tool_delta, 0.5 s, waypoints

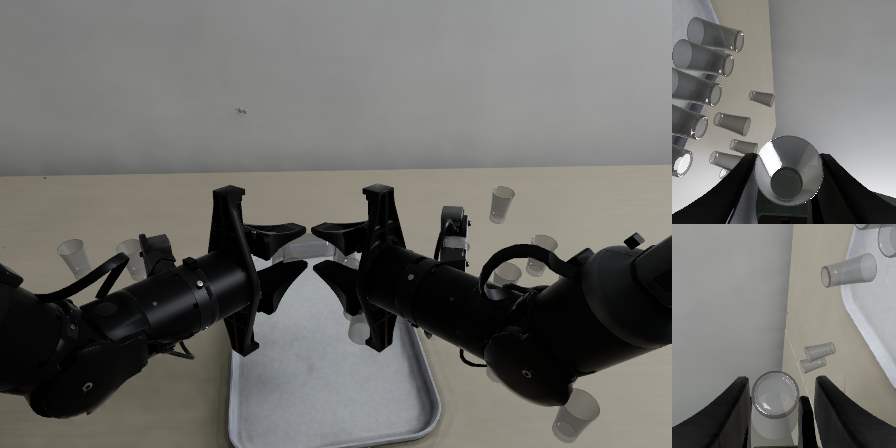R -13 316 351, -70 22 68, 2 96 -28, 36. L -52 311 348, 63 22 75, 1 -96 28, 32. Camera 462, -1 63 78, 100 2 0

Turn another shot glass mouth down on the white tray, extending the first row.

R499500500500499500499 L500499498501500500496
